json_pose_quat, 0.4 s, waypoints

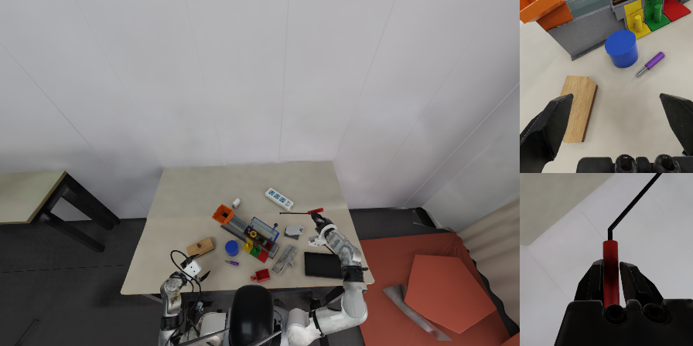R 383 -227 331, 88 35 -32, -8 77 63, 14. L 232 250 132, 69 -44 -57, -69 -64 -34, 82. Camera -47 -39 1093, 65 4 -76, 3 -100 -3
{"right": {"position": [0.383, -0.227, 0.331], "rotation": [0.495, 0.139, 0.801, 0.307], "gripper": 0.014}, "left": {"position": [0.232, 0.250, 0.132], "rotation": [0.033, 0.777, -0.425, 0.463], "gripper": 0.082}}

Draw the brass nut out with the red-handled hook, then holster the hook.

{"right": {"position": [0.394, -0.257, 0.282], "rotation": [0.497, 0.072, 0.850, 0.159], "gripper": 0.000}}
